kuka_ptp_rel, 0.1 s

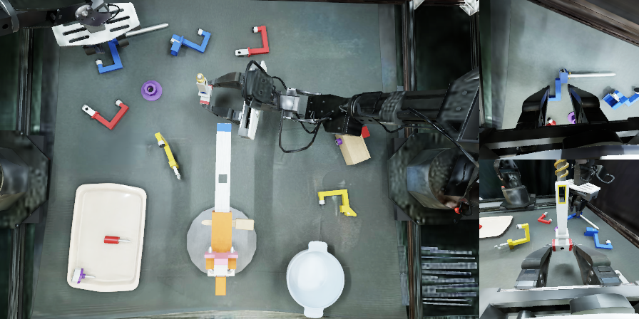R joints -25 25 37 -17 -48 8, 171 28 66, 18 95 -27, 98 -19 1, 39. L joints 47 13 24 13 50 -70, 288 242 28, 15 10 -98, 32 -95 -5, 37. Camera -3 -2 699, 7 -5 -100, 0 -100 5

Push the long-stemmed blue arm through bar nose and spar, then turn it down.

R: GRIP(0.0)
L: PTP_REL {A1 -0.03, A2 0.22, A3 -0.11, A4 0.02, A5 0.20, A6 0.03}
L: GRIP(35.7)
